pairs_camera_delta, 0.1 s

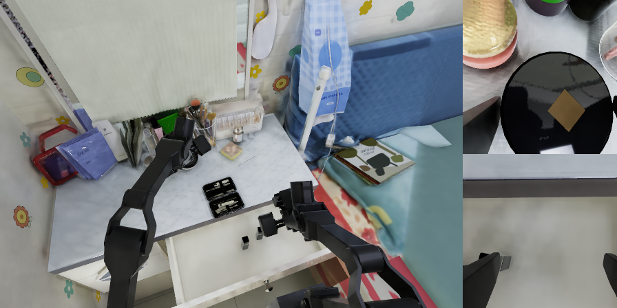R 164 203 793, -16 17 97, 95 -24 20, 75. L -163 16 879, -8 10 99, 83 -54 12, 76. Camera 747, 0 -62 -79

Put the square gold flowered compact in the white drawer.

R: position x=+0 y=+0 z=+0 rotation rx=-0.1 ry=+0.0 rz=+0.0 grip=-1 | L: position x=+5 y=+3 z=-3 rotation rx=+0.4 ry=-0.2 rz=+0.0 grip=-19
